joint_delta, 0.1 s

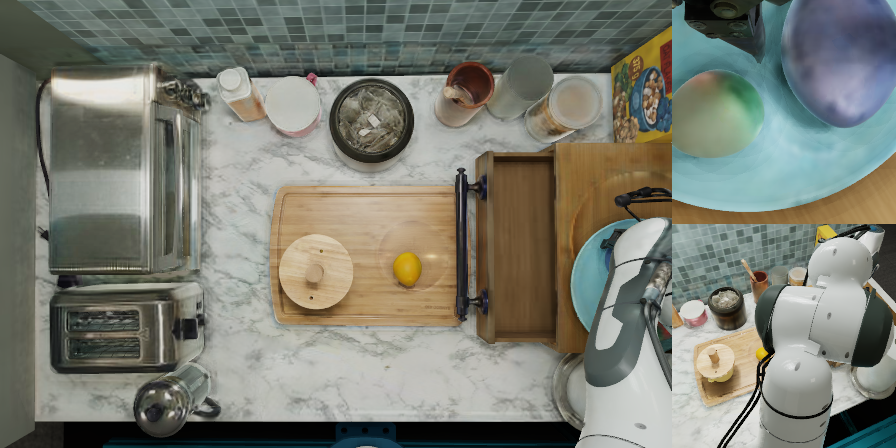R joints -29 28 -18 -97 10 123 -19, 477 -470 143, 1 0 -100, 53 85 1, 86. Camera 507 22 1051, 4 4 -100, -1 -100 -4

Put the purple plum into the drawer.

R500499500499498499501501
